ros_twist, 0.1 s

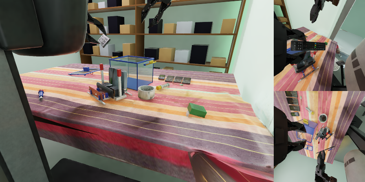R 375 -225 365, 6 58 -81, -13 81 57, 33. L 290 -25 298, 5 -76 -64, -38 58 -72, 47. Camera -361 -415 321, 88 28 -38, 31 -95 0

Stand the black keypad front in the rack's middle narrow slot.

right_twist: {linear: {x: 0.000, y: 0.000, z: 0.000}, angular: {x: 0.00, y: 0.00, z: 0.00}}
right_gripper: {position: 0.033}
left_twist: {linear: {x: 0.004, y: 0.002, z: -0.004}, angular: {x: 0.00, y: 0.03, z: -0.02}}
left_gripper: {position: 0.002}
